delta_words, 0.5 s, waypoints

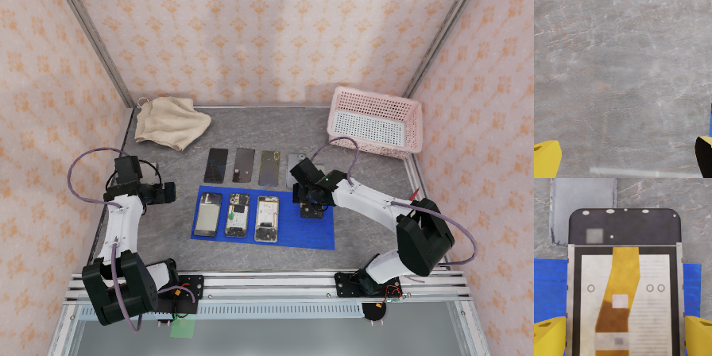R 161 865 441, 3 91 42, 100 -2 -4, 74. L -345 836 431, -4 87 49, 100 0 10, 86. Camera 945, 1 86 50, 100 -2 0

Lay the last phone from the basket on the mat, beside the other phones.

R left 33 down 13 near 35 tipaway 5 cw 1 tipleft 3 close 17 L right 0 tipaway 0 close 1
